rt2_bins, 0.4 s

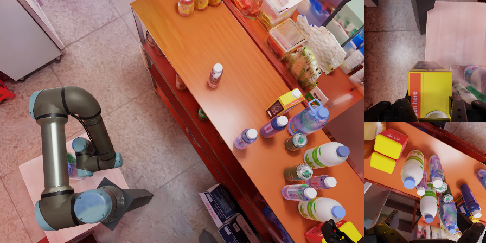R 374 -363 1234, 51 -1 -86, -2 100 -3, 88. L 127 604 389, 0 -1 -100, -90 43 0, 49. Camera 220 71 2058, 20 13 -97, 55 -84 0

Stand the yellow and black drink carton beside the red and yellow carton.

0 128 128 128 128 128 128 0 149 136 182 128 127 110 228
